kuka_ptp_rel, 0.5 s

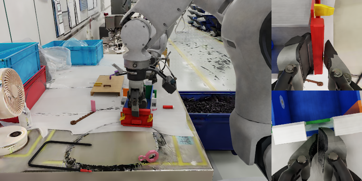R joints 43 -45 -65 -113 -4 -15 1, 397 -109 29, 22 67 -71, 95 -31 0, 0. L joints -52 -91 70 -91 94 -12 42, 433 125 57, 0 -1 -100, 14 99 -1, 14. Camera 447 791 400, -2 -93 -38, -100 2 0

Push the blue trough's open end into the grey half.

R: PTP_REL {A1 -4.19, A2 -4.09, A3 5.94, A4 0.97, A5 3.66, A6 3.70, A7 2.27}
L: GRIP(0.0)
